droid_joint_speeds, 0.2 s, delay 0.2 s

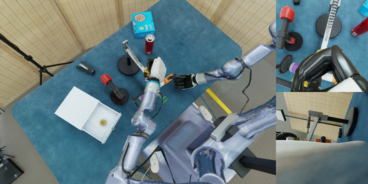R joints 44 -78 20 -114 7 36 -300, 378 -95 109, 88 45 17, 22 -6 -97, 30, tips -23 94 113, -43 117 139, -31 76 72, -48 78 65, -63 79 55. L joints -46 -84 -54 -102 -35 7 197, 458 12 227, 45 6 -89, 18 -98 3, 33, tips 10 93 116, 31 119 140, 29 79 84, 44 75 72, 59 76 62. Camera 242 261 920, 22 -19 -96, -65 -76 0

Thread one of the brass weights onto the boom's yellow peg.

[0.00, 0.00, 0.00, 0.00, 0.00, 0.00, 0.00, 1.00, 0.000, 0.000, 0.000, 0.000, 0.000, 0.000, 0.000, 0.000, 0.000, 0.000, 0.000, 0.000, 0.000, 0.000, 0.000, 0.07, -0.16, 0.07, 0.11, 0.10, -0.08, 0.08, 1.00, 0.000, 0.000, 0.000, 0.000, 0.000, 0.000, 0.000, 0.000, 0.000, 0.000, 0.000, 0.000, 0.000, 0.000, 0.000]
